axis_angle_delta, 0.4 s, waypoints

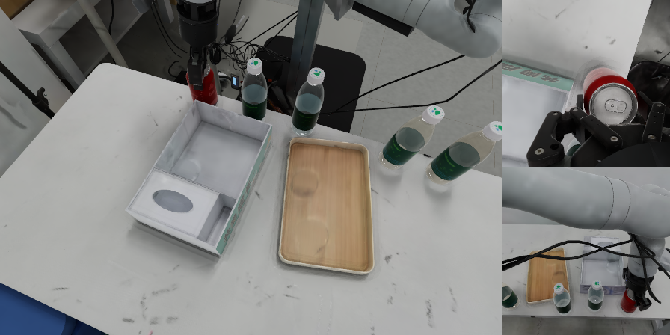R 399 -303 103, 9 -10 -99, -77 -63 -1, 66. Camera 685 126 595, -34 -31 -89, -68 74 0

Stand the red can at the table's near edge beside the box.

position: -0.1 -0.1 -0.8; rotation: -0.96 -0.22 -0.17 1.2; gripper: 8.5
